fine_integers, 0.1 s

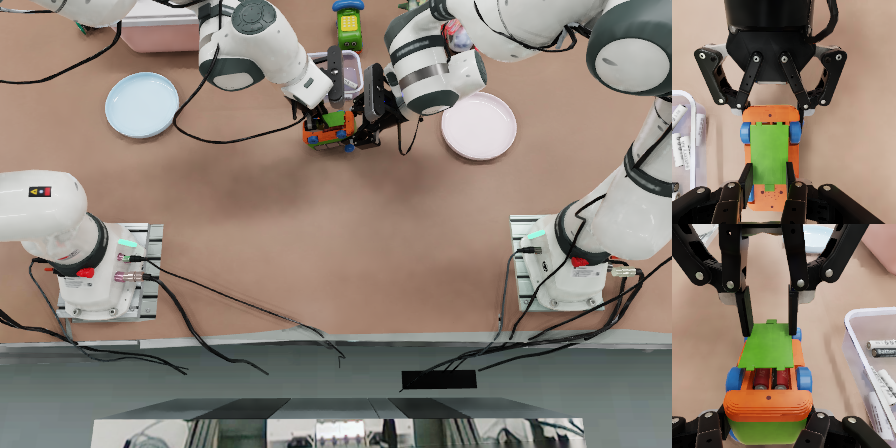R 283 -38 56, 2 73 -68, 100 -2 1, 61. L 284 14 110, 3 -28 -96, -100 0 -3, 34. Camera -242 -14 1030, 28 0 -96, -2 -100 -1
28317,-3841,5574,-17509,-17274,-7728,6093,28400,1403,11018,20753,-20836,3309,3449

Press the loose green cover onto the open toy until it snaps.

28316,-3842,5575,-17506,-17280,-7729,2119,28313,1174,10777,20688,-20750,3235,0
